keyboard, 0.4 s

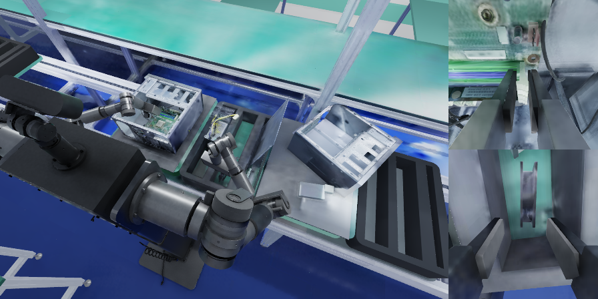R -21 997 488, 8 98 16, 88 1 -48, 36. L -426 981 880, 14 88 46, -93 -4 37, 9. Camera 1130, 0 85 53, 100 0 0

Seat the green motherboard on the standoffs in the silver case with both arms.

R> d5 f42 w3 L> a5 f1 s11 q1 x9
